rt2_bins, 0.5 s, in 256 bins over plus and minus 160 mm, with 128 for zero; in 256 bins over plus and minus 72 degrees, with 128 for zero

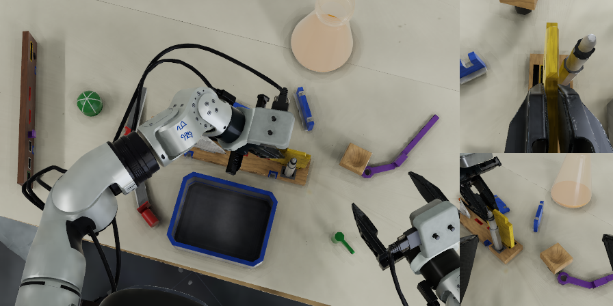R 283 -211 168, 72 62 -31, 65 -76 0, 83. L 339 -67 65, -3 -70 -71, -100 3 2, 7. Camera 102 -44 918, 25 6 -97, 22 -98 0

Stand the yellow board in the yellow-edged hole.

0 128 128 128 128 128 128 0 128 128 125 128 128 128 255
